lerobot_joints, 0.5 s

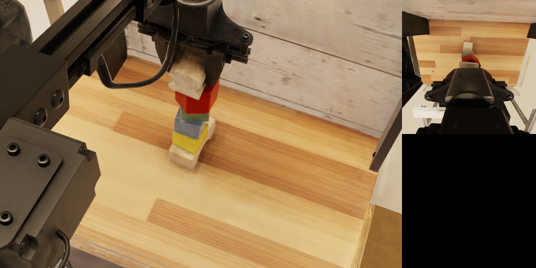R joints -1 5 13 2 73 -3, 308 5 181, -2 0 -100, 2 -100 0, 33. Camera -3 -122 640, 46 18 -87, 36 -93 0
{"j1.pos": -0.9, "j2.pos": 4.5, "j3.pos": 13.0, "j4.pos": 2.0, "j5.pos": 72.9, "j6.pos": -2.6, "grip.pos": 59}

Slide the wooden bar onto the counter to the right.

{"j1.pos": -11.2, "j2.pos": 0.7, "j3.pos": 18.0, "j4.pos": 2.3, "j5.pos": 70.2, "j6.pos": -13.2, "grip.pos": 0}
